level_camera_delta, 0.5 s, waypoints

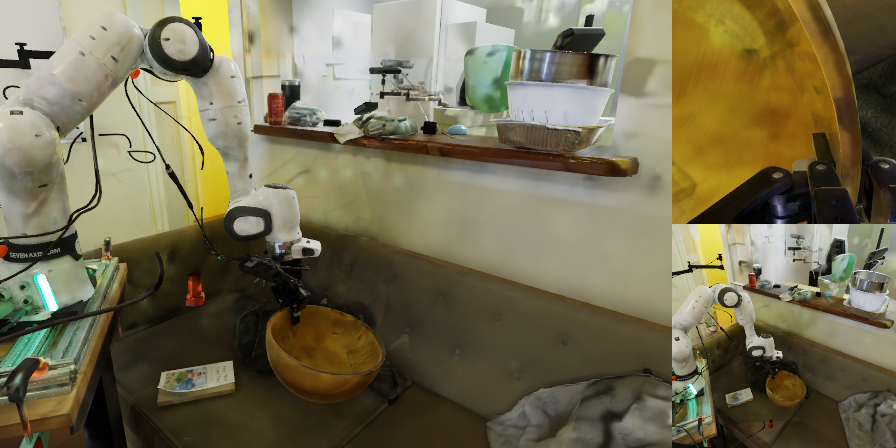R -109 572 973, 8 99 -6, -71 10 69, 13. Camera 780, 0 31 95, 100 0 0

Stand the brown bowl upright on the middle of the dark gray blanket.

R491484501500502500487
